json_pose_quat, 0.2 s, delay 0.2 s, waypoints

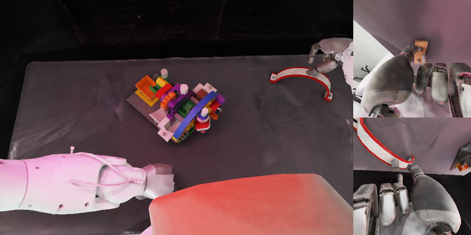R 604 -363 127, 4 10 -99, -92 39 0, 30, tips -48 -75 199, -45 -114 199, -25 -78 97, -5 -81 91, 14 -87 81. L 251 120 34, 11 3 -99, 26 -97 0, 23, tips -45 78 195, -44 109 195, -27 76 99, -5 79 94, 13 84 84. Camera 175 75 803, 37 -1 -93, -3 -100 0
{"right": {"position": [0.604, -0.363, 0.127], "rotation": [0.044, -0.549, 0.834, 0.030], "gripper": 0.030, "thumb": [-0.048, -0.075, 0.199], "index": [-0.045, -0.114, 0.199], "middle": [-0.025, -0.078, 0.097], "ring": [-0.005, -0.081, 0.091], "little": [0.014, -0.087, 0.081]}, "left": {"position": [0.251, 0.120, 0.034], "rotation": [0.009, -0.990, -0.129, -0.054], "gripper": 0.023, "thumb": [-0.045, 0.078, 0.195], "index": [-0.044, 0.109, 0.195], "middle": [-0.027, 0.076, 0.099], "ring": [-0.005, 0.079, 0.094], "little": [0.013, 0.084, 0.084]}}

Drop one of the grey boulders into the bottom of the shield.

{"right": {"middle": [-0.025, -0.078, 0.096]}, "left": {"position": [0.251, 0.120, 0.029], "rotation": [0.008, -0.990, -0.129, -0.055], "gripper": 0.026, "thumb": [-0.045, 0.079, 0.195], "middle": [-0.026, 0.076, 0.099]}}
